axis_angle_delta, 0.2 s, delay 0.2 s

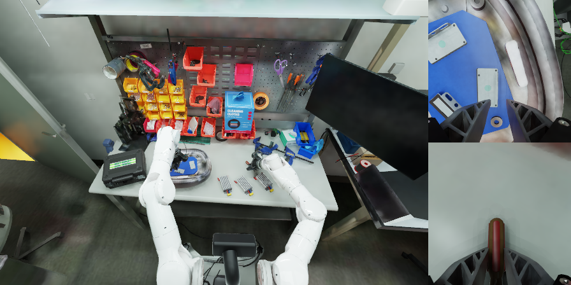R 670 -169 14, 51 34 -79, 55 -83 0, 15. L 550 312 144, 0 1 -100, -98 20 0, 16. Camera -93 56 1112, 66 3 -75, 3 -100 0

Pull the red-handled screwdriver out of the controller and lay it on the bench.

right position: 3.9 2.7 0.1; rotation: 0.32 -0.11 0.94 0.2; gripper: 1.2
left position: 0.0 0.0 0.0; rotation: -0.12 0.83 0.55 0.1; gripper: 1.6
